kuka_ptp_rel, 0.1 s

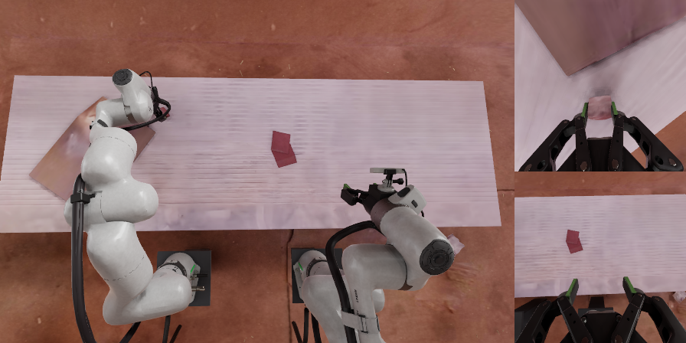R joints -3 -63 -7 -161 -4 126 -6, 344 -362 381, 46 -1 -89, 1 -100 2, 91. L joints 10 49 -2 -82 0 131 -112, 719 410 24, 0 -2 -100, 85 53 -1, 50. Camera 295 3 1132, 13 -5 -99, -1 -100 5

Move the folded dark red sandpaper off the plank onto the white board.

L: GRIP(42.9)
